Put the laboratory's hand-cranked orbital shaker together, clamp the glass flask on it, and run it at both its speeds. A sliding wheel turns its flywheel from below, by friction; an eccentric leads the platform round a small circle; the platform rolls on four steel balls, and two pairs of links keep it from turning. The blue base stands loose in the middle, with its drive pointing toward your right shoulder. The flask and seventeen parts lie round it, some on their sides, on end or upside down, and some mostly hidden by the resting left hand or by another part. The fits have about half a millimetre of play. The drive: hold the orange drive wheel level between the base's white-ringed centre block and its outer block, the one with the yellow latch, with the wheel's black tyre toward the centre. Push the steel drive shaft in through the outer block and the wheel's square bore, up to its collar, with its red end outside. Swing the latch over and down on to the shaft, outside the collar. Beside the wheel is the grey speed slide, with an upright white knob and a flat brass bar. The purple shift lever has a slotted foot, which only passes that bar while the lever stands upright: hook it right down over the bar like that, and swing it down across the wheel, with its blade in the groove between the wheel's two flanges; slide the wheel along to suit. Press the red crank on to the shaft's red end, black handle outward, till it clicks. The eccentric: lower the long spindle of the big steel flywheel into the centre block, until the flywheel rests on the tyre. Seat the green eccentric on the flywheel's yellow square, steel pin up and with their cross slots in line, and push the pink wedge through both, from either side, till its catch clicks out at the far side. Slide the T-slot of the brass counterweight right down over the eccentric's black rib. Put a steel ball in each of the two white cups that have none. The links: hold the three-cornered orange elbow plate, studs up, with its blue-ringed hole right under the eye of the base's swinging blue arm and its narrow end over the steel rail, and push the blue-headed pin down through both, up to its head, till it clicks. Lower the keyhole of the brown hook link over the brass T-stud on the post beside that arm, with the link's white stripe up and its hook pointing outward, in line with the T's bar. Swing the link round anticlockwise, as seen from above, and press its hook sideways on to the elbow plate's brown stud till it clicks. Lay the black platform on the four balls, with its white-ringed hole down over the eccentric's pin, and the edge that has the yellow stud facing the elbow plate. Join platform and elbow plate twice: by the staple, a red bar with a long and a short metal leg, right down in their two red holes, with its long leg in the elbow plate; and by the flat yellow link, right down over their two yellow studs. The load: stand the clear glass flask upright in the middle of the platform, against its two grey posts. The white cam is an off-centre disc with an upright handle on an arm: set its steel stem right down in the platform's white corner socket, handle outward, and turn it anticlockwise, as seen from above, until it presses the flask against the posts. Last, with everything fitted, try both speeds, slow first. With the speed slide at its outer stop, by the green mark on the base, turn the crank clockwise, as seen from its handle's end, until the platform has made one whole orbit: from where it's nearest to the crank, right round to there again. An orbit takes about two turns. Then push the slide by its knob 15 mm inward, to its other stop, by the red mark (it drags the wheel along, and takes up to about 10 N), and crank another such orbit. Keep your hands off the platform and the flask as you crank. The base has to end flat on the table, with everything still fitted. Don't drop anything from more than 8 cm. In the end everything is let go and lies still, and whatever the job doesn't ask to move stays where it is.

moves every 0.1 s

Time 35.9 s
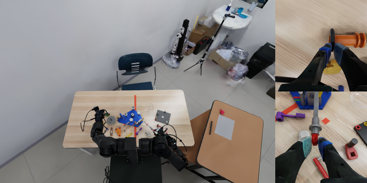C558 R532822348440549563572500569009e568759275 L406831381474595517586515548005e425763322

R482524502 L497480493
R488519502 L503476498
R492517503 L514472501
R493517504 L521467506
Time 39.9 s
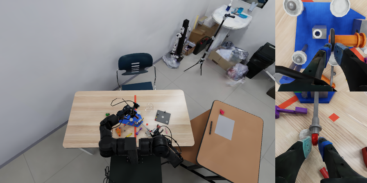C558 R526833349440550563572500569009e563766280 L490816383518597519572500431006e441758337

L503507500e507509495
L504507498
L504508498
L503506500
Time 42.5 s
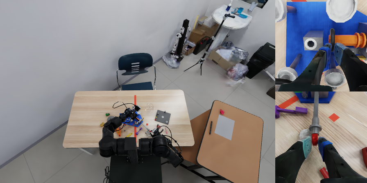C558 R526832349440550563572500569009e564766280 L492827382519596519571500430006e446763334

Le501504496
L501501498
L500502497
hold
hold
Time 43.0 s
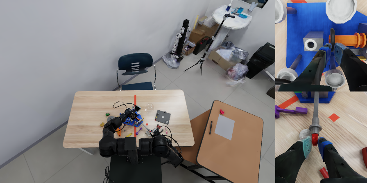C558 R526832349440550563572500569009e564766280 L492827382519596520571500430006e447763334

hold
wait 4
R499500500 L499499500
R498499500499500501492 L498499499
R496499502 L497499499
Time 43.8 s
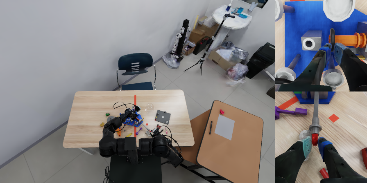C558 R526832349440550563572500569009e564766280 L492828382519596519571500429006e447764334

R495500504 L498500499
R495500503 L498500500
R496500501
R497501499
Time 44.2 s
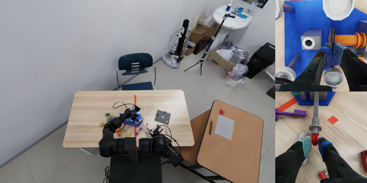C558 R526832350440550563572500569009e564766281 L491827381519596519571500429006e446764333

R498501499
R498501499
R498501499
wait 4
R498500500 L502499501
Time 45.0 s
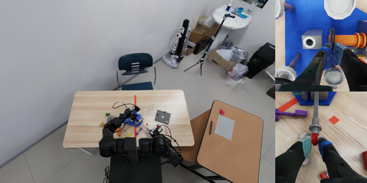C558 R525832350440550562572501569009e563766281 L491827381519596519571500429006e446764333

R497501500499499500492 L504498502
R497500501 L504498503
R499499502 L504498502
R499499501 L503498502
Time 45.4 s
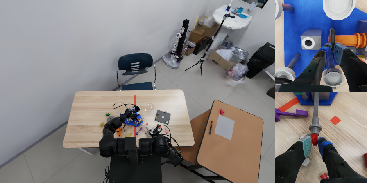C558 R524833350439551561572501570009e563767281 L492828381518597518571500430006e447764334

L503498502
R498499502 L502498502
R497500504 L503497502
R495499505 L502498502
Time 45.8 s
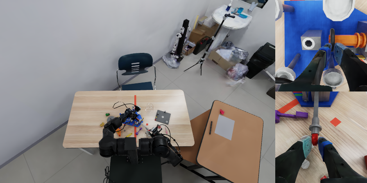C558 R524832351439550561572501570009e563767282 L492827382518597519571500430006e447764334

R494500506 L501498501
R494500505
R495499506
R496500505
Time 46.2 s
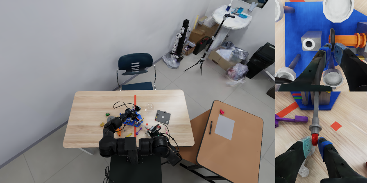C558 R521832353439551561572501570009e562768283 L492827382518596519571500429006e447764334

R494500506
R494500506
R494500505
R495501504
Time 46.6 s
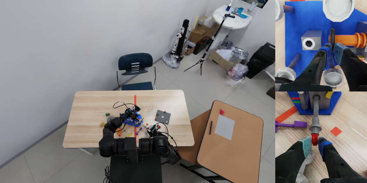C558 R519832356439550562572501570009e560769284 L492827382518597519571500429006e447764334

R495501505
R495501505
R494501505
R494501505
